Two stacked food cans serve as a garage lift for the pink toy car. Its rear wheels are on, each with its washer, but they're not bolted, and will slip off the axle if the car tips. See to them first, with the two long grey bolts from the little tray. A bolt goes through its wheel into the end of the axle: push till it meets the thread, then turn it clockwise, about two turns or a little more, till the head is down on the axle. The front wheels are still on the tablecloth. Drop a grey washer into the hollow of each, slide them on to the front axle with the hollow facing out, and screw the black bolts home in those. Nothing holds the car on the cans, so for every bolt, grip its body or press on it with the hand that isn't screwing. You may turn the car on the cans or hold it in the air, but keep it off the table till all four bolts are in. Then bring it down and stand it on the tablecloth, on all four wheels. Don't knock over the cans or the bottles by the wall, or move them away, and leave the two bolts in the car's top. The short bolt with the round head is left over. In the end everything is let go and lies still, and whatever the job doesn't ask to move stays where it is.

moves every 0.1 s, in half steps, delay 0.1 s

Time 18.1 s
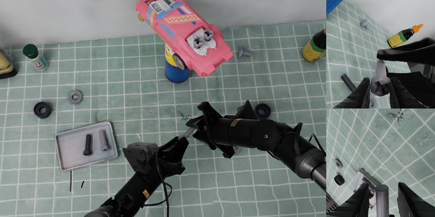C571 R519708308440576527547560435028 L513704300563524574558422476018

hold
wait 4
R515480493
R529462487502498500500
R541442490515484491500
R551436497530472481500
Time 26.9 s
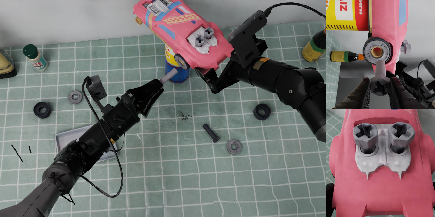C571 R529678341449565556573500568093 L500680325574500568499400501018

L501502508
L499502506
hold
hold
hold
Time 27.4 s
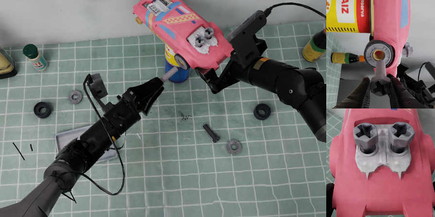C571 R529678341449565556573500568093 L500680326573501568499400501018

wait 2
L504502504
L505504511
L509504515
L509502515
L509502511
L507500509
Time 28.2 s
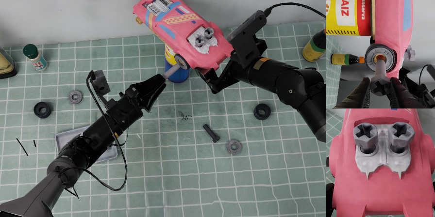C571 R529678341449566556573500568093 L502681329573501568499400502018

L507500507
L507500507
L510500505
L510500505
L507500507
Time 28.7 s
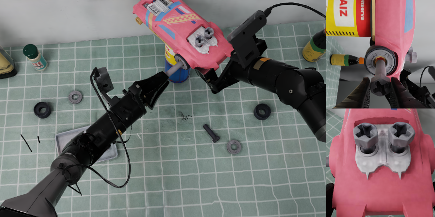C571 R529678341449566556573500568093 L503681330573501568499400502018

L507500507
L507500507
L507500507
L504500504
hold
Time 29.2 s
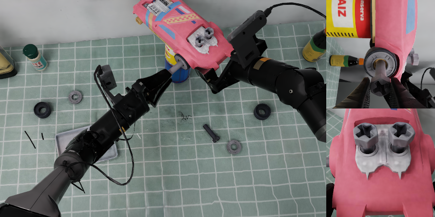C571 R529678341449566556573500568093 L505681331573501568499400502018

hold
hold
L509500507500498502508
L517498514
L513498513
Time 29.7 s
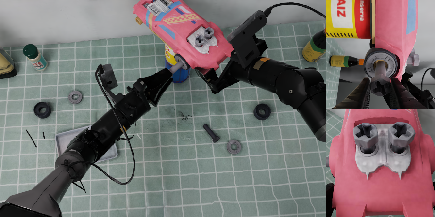C571 R529678341449566556573500568093 L506681332573501569500400502018

L513500513
L513500511
L513500511
L513500511
L513500511
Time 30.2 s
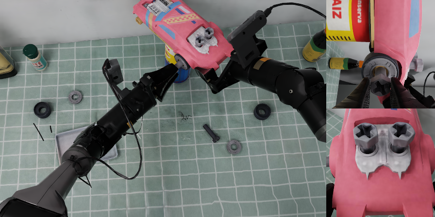C571 R529678341449566556573500568093 L509681335572501569500400502018

L511500509
L509500509
L509500507
L506500505
hold
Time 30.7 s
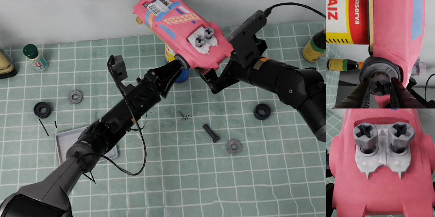C571 R529678341449566556574500568093 L511681337572501569500400502018

hold
hold
L502500500535500531500
L502500500568500563500
L500500500594498587500
L500500500603498596500
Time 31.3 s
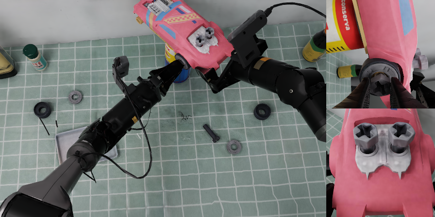C571 R529678341449566556574500568093 L511681337572502569520404481018

L500500498607498598500
L500498498607498598500
L500498498607500600500
L500498498607500600500
L498498498607500600500
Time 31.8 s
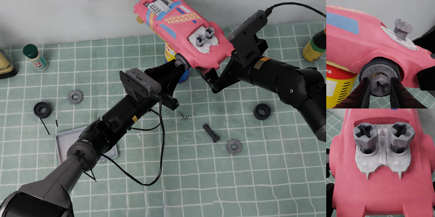C571 R529678341449566556574500568093 L511681337571501570567472432018

L498498498609500601500
L500498498607500600500
L500498496607500600500
L500498496607500598500
L500498496607500600500
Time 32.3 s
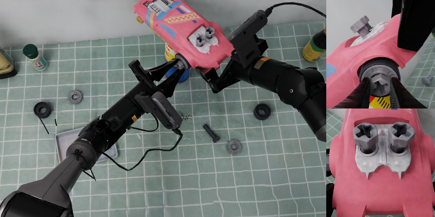C571 R529678341449566556574500568093 L511681337572500570546575452018

L500498496607500600500
L500498496605500600500
L501498494605500600500
L501500494605498600500
L501500494605498600500
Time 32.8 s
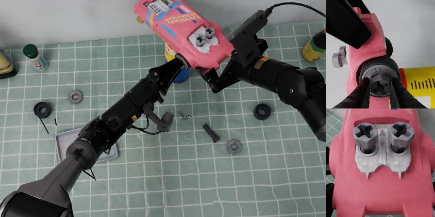C571 R529678341449566556574500568093 L511681337573499569487598515018

L501500494605498600500
L501500494570498569500
L501500494537500536500
L499500494509500511524
L499500494502500504524
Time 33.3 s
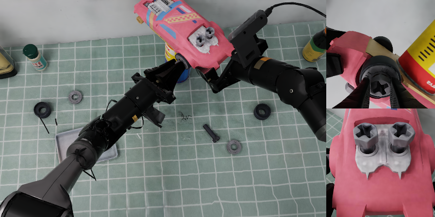C571 R529678341449566556574500568093 L511681337573499568446560559023

L499500494500500502514
L499498494
L499498494
L498498496
L500498496
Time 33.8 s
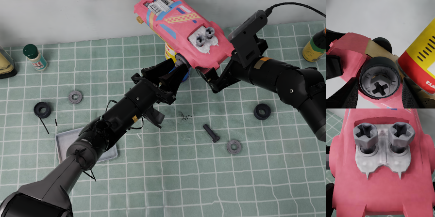C571 R529678341449566556574500568093 L511681337573500568445559559041

hold
hold
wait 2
L500502500465502467500
L500500500432502435500
L500500500404504411500
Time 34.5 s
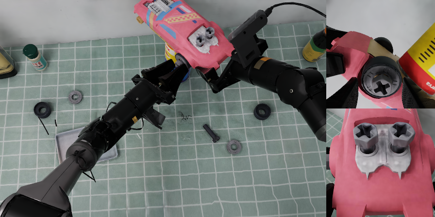C571 R529678341449566556574500568093 L511681337573500568450568553041

L500500500395504402500
L498498502393504400500
L498496502393502398500
L498494502395502398500
L498494504395502396500
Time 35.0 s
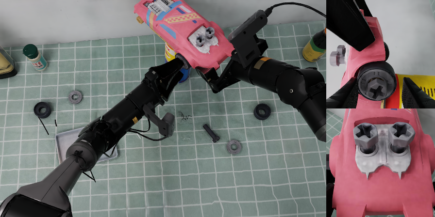C571 R529678341449566556574500568093 L512682336573502568516597481041

L498494504395502396500
L498494504393502394500
L495496506391502393500
L495500506391502395500
L495502506391502395500
